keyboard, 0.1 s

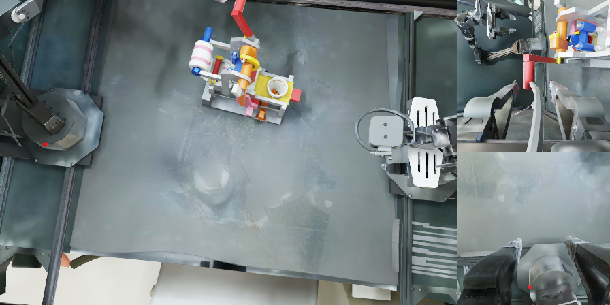R 312 679 130, -24 97 4, 9 -2 100, 50. L -1 634 447, 80 35 -50, -36 93 7, 41. Camera 919, 1 98 19, 100 -1 0

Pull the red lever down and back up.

R> r1 x1 L> d2 r1 s1 x1
